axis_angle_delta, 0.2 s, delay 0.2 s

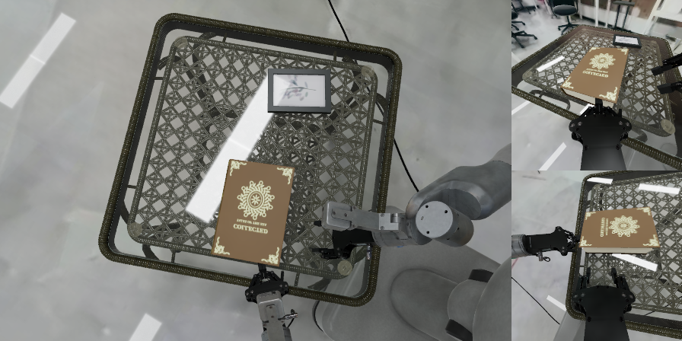R 380 38 101, 55 37 -75, 40 -90 -16, 49. L 453 155 55, 60 -66 -45, -74 -67 0, 0. Camera 481 136 937, 10 -17 -98, -86 -51 0

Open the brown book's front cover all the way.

right position: 0.0 0.0 0.0; gripper: 5.0
left position: 1.5 -0.4 4.8; rotation: -0.35 -0.58 -0.74 1.7
